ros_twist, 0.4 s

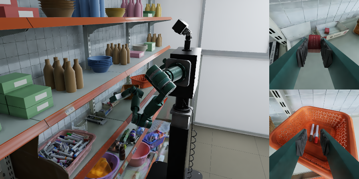R 458 -749 133, 81 -10 -58, -12 -99 -1, 28. L 516 32 113, 74 -34 -57, -41 -91 1, 25. Camera -225 1396 779, 35 -87 -34, -93 -37 0

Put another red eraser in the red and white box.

right_twist: {linear: {x: 0.000, y: 0.000, z: 0.000}, angular: {x: 0.00, y: 0.00, z: 0.00}}
right_gripper: {position: 0.028}
left_twist: {linear: {x: 0.012, y: -0.052, z: -0.003}, angular: {x: 0.00, y: -0.03, z: -0.01}}
left_gripper: {position: 0.000}
